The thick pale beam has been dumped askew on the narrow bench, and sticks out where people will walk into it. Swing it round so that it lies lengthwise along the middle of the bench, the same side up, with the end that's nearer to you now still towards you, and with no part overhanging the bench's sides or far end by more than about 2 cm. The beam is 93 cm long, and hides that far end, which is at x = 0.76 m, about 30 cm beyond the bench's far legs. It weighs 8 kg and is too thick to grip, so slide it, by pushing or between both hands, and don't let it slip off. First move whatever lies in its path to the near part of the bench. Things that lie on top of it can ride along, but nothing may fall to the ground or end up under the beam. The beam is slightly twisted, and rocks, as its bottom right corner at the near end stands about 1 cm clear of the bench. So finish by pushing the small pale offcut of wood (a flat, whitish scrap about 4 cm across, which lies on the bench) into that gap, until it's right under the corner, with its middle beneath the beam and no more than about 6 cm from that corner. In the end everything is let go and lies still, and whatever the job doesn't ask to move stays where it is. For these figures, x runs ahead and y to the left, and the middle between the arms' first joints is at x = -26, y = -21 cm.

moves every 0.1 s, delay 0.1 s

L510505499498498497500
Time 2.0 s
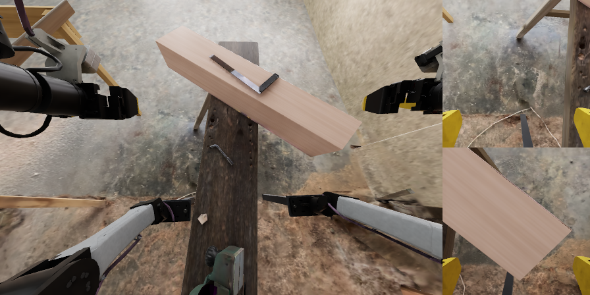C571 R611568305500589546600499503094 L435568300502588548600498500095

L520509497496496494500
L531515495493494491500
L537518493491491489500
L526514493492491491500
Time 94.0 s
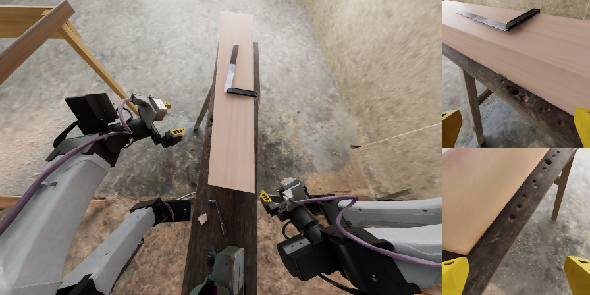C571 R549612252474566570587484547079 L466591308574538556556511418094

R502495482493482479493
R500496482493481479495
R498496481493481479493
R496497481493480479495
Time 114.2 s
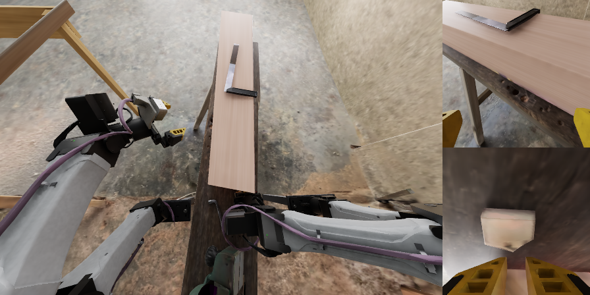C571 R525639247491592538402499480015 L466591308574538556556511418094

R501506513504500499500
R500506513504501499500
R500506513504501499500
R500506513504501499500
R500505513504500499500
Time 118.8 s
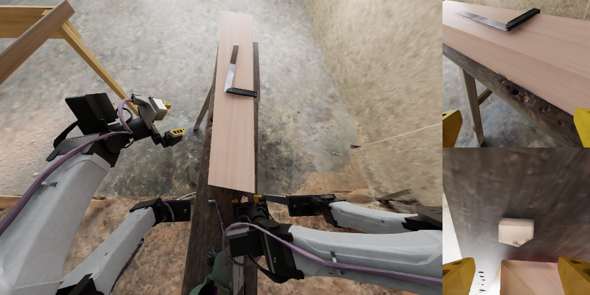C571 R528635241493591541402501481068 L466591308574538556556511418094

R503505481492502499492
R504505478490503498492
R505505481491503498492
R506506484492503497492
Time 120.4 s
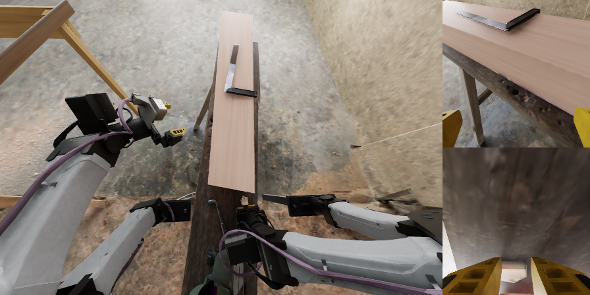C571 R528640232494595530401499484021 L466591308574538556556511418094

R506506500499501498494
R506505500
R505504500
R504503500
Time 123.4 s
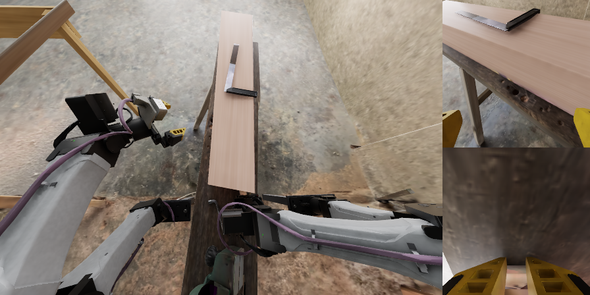C571 R527641243498595530400501492016 L466591308574538556556511418094

R493500520515503502500
R494500518514502502500
R495500516512501501500
R496500512510501501500
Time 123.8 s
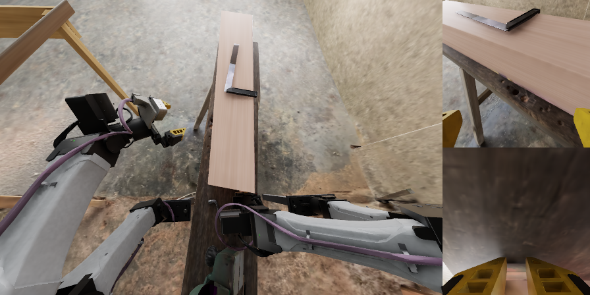C571 R526641246498593538400501494016 L466591308574538556556511418094

R497500510507501501500
R497501508506500501500
R498501507504500501500
R498501505504500501500
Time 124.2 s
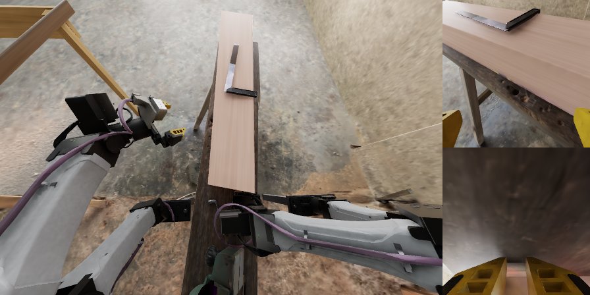C571 R526641248498591541400501494016 L466591308574538556556511418094

R498501505504500500500
R498501504503500500500
R498501504
R498501503
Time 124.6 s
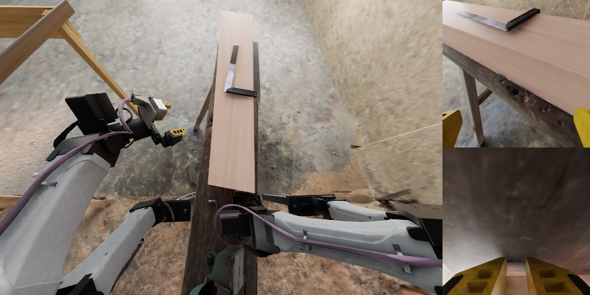C571 R526641248498591542400501494016 L466591308574538556556511418094

R498501503
R498501503
R498501503
R498501503
R498501503
R498501503
R498501503
R500499498501500500523
R501496493501499500523
R503492487500498500540
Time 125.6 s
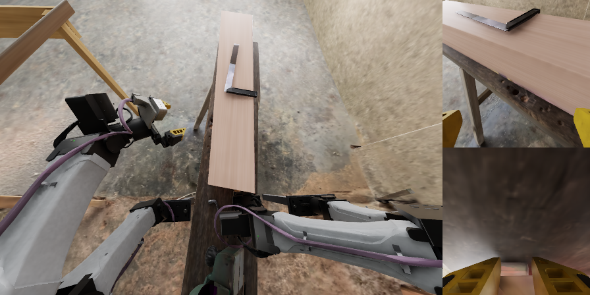C571 R526641248498590543400501494038 L466591308574538556556511418094

R504490483499498500540
R504487480498497501529
R503487484498498501509
R504482481497497502500
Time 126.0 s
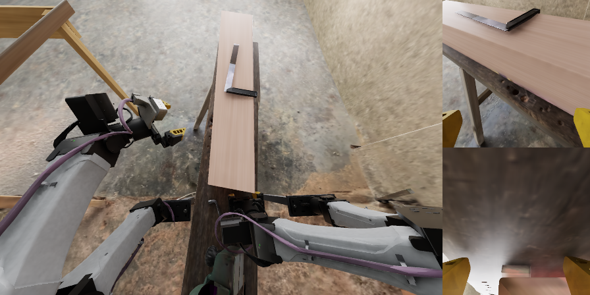C571 R527641244498590544400502491079 L466591308574538556556511418094

R506477478497496502500
R504477482497497502500
R502480488497498503500
R500484495498500503500
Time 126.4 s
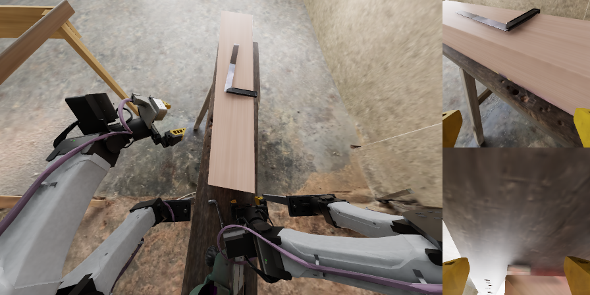C571 R529639239498590544401504487079 L466591308574538556556511418094

R498485496498500503500
R497485496498500503500
R497485496498500504500
R496486496498500504500
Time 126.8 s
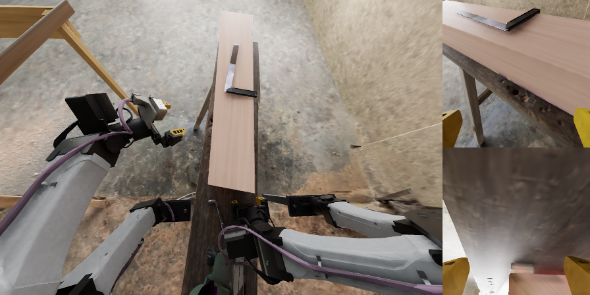C571 R530637239498590544401504488079 L466591308574538556556511418094

R495490496498500503500
R496495497
R499500498
hold
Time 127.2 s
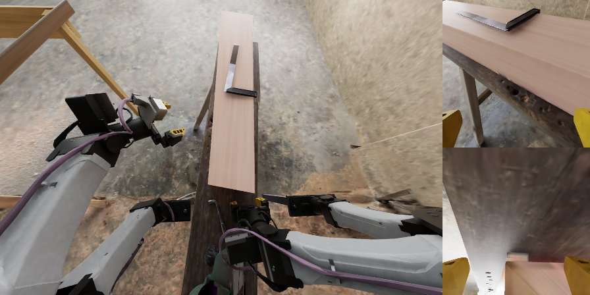C571 R528634238495591542401500488079 L466591308574538556556511418094

hold
hold
hold
hold
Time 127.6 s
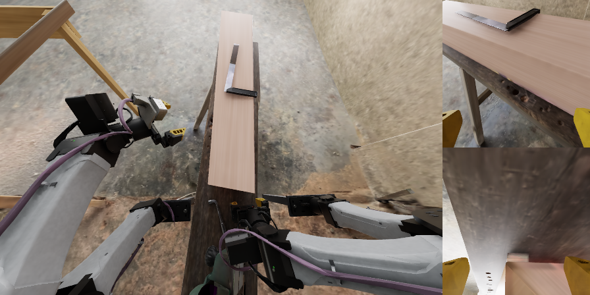C571 R528634238495591542401500488079 L466591308574538556556511418094

hold
hold
hold
hold
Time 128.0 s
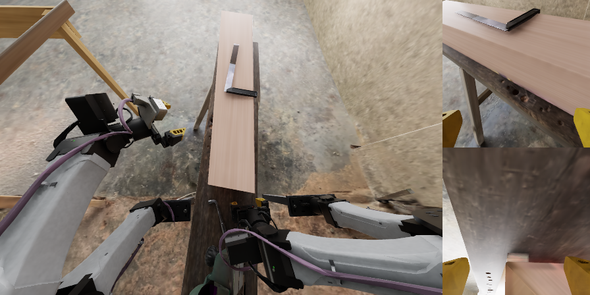C571 R528634238495591542401500488079 L466591308574538556556511418094

hold
hold
hold
hold
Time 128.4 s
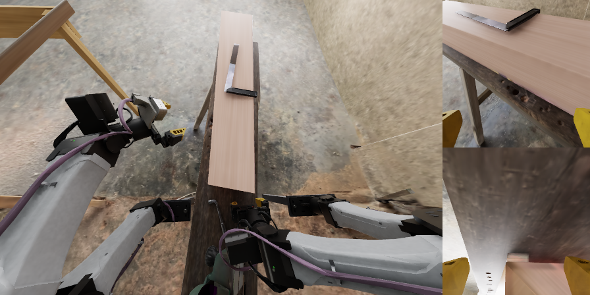C571 R528634238495591542401500488079 L466591308574538556556511418094

done
